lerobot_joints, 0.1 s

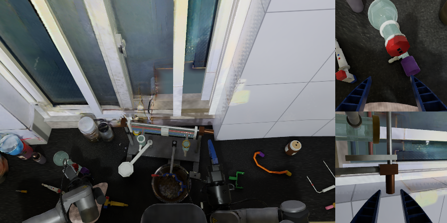R joints -37 -61 86 -122 76 87 -67, 423 -186 280, 96 14 25, -26 4 97, 31. L joints -15 77 -46 -131 13 81 -15, 332 401 76, 49 41 -77, 62 -78 -2, 61. Camera 45 -24 1316, 45 1 -89, -1 -100 -2
{"right_j1.pos": -36.5, "right_j2.pos": -61.4, "right_j3.pos": 86.3, "right_j4.pos": -121.8, "right_j5.pos": 76.0, "right_j6.pos": 87.0, "right_j7.pos": -66.7, "right_grip.pos": 31, "left_j1.pos": -14.8, "left_j2.pos": 77.4, "left_j3.pos": -45.8, "left_j4.pos": -130.7, "left_j5.pos": 13.5, "left_j6.pos": 81.5, "left_j7.pos": -14.9, "left_grip.pos": 60}

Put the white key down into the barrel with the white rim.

{"right_j1.pos": -36.5, "right_j2.pos": -61.4, "right_j3.pos": 86.3, "right_j4.pos": -121.8, "right_j5.pos": 76.0, "right_j6.pos": 87.0, "right_j7.pos": -66.7, "right_grip.pos": 31, "left_j1.pos": -15.0, "left_j2.pos": 79.1, "left_j3.pos": -43.2, "left_j4.pos": -128.9, "left_j5.pos": 22.6, "left_j6.pos": 85.4, "left_j7.pos": -24.5, "left_grip.pos": 60}
